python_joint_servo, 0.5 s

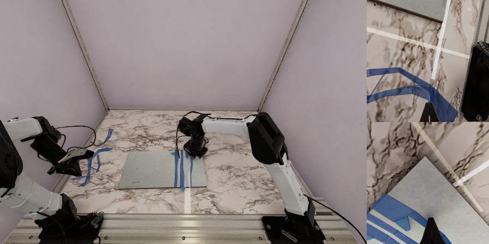R joints 50 132 106 -61 -1 90, 297 -55 25, 3 5 -100, -65 -76 -6, 0. L joints 28 86 55 -80 17 105, 164 435 87, -15 -42 -90, -94 -22 26, 1. Camera -160 7 647, 77 -1 -64, 0 -100 2
right.servo_j([0.869, 2.303, 1.856, -1.071, -0.010, 1.572])
right.gripper.move(0.000)
left.servo_j([0.482, 1.507, 0.967, -1.394, 0.289, 1.836])
left.gripper.move(0.001)

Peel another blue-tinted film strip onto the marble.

right.servo_j([0.871, 2.350, 1.820, -1.034, -0.007, 1.571])
left.servo_j([0.482, 1.507, 0.967, -1.401, 0.289, 1.837])
left.gripper.move(0.000)
